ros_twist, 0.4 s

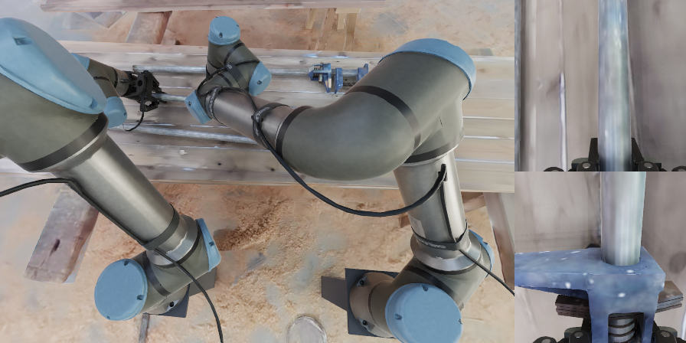R 600 221 37, 1 25 -97, -100 5 0, 41. L 616 424 33, 38 -31 -87, -91 5 -42, 26. Camera 67 -1 758, 36 7 -93, 8 -100 -4

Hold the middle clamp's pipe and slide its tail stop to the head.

right_twist: {linear: {x: -0.003, y: -0.059, z: -0.001}, angular: {x: 0.00, y: 0.00, z: 0.00}}
right_gripper: {position: 0.001}
left_twist: {linear: {x: 0.000, y: 0.000, z: 0.000}, angular: {x: 0.00, y: 0.00, z: 0.00}}
left_gripper: {position: 0.000}
